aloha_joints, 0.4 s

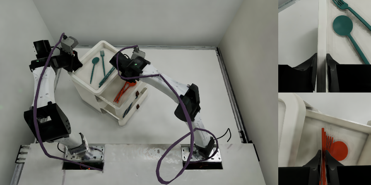R joints 55 126 128 -64 33 69, 353 81 208, 66 -1 -75, -29 -92 -25, 4. L joints 19 85 79 -40 43 34, 392 333 266, 71 -49 -51, -56 -83 2, 16. Camera -182 37 964, 50 -1 -87, 0 -100 2
[0.337, 1.488, 1.385, -0.691, 0.759, 0.598, 0.17, 0.966, 2.198, 2.240, -1.125, 0.574, 1.203, 0.05]

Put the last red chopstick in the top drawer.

[0.337, 1.488, 1.385, -0.691, 0.759, 0.598, 0.00, 0.969, 2.234, 2.281, -1.165, 0.596, 1.217, 0.00]
